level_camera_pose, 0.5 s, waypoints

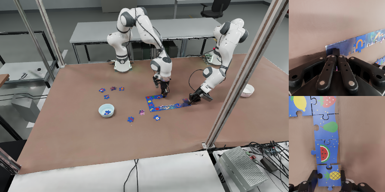R 170 970 1061, 0 100 0, -19 0 98, 44. L 376 971 959, -56 82 -8, -81 -57 -11, 0. Camera 987, 0 68 73, 100 0 0
R542743515500600500481500598044 L594743490444582492419443489000

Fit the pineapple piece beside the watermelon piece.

R542743515499600500480500598033 L594744489444582493419443488000
